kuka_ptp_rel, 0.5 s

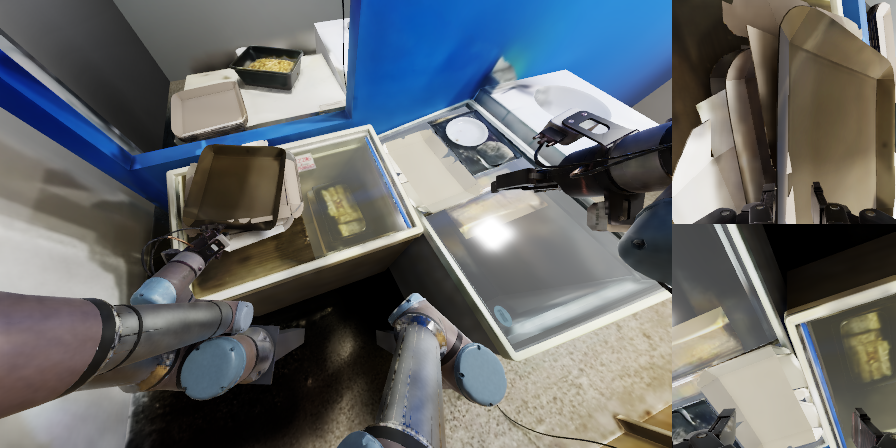R joints 45 -128 111 -94 -71 -40, 366 -364 416, 47 -1 -88, 1 100 -1, 88. L joints 88 -81 165 -230 -86 92, 387 442 131, 83 3 -56, 56 -5 83, 30. Camera 99 15 749, 46 2 -89, 2 -100 -1

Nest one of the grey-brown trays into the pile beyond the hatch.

L: PTP_REL {A1 0.62, A2 5.25, A3 -2.00, A4 -3.87, A5 -0.80, A6 0.52}
L: GRIP(30.1)
